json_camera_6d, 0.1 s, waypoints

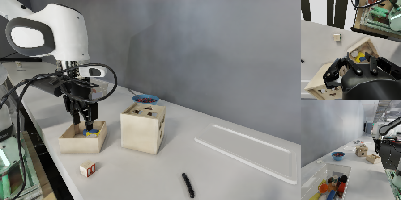R -228 85 498, -4 93 36, -85 -23 48, 64. Camera 357, 4 -95 -32
{"arm": {"position": [-0.228, 0.085, 0.498], "rotation": [-0.529, 0.289, -0.798, -0.847, -0.226, 0.480], "gripper": 0.064}}

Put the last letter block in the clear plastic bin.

{"arm": {"position": [-0.198, 0.113, 0.449], "rotation": [-0.538, 0.245, -0.806, -0.842, -0.202, 0.501], "gripper": 0.064}}
